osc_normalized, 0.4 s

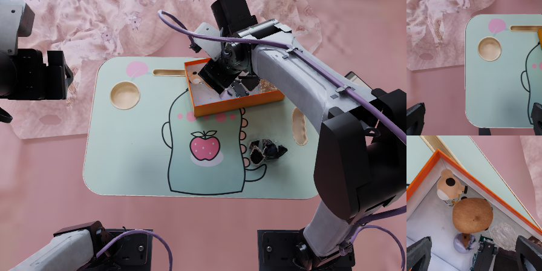R 412 -32 103, 35 22 -91, 76 -64 13, 72. L 277 271 303, 46 -1 -89, -1 -100 1, 90. Camera 48 4 714, 30 0 -95, 1 -100 0

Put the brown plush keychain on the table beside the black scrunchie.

[0.054, 0.023, -0.250, -0.010, -0.017, -0.008, -0.61, 0.000, 0.000, 0.000, 0.000, 0.000, 0.000, -1.00]
